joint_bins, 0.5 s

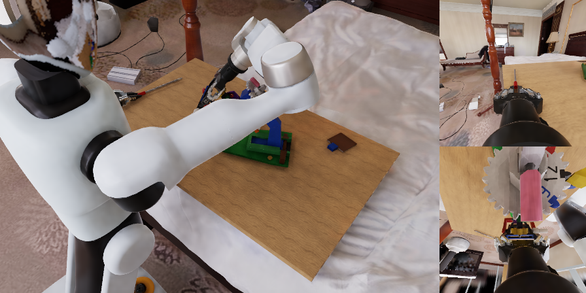R joints 46 72 -85 72 -119 4 69, 467 91 284, -30 51 -80, -86 -51 0, 88. L joints -69 20 142 -98 -65 -25 -1, 454 471 109, 95 -12 -28, -12 -99 0, 14. Camera -198 -616 1003, 52 49 -70, 69 -72 0

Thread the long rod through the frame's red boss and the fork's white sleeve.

128 128 128 128 128 128 128 118 211 164 1 94 136 172 197 0
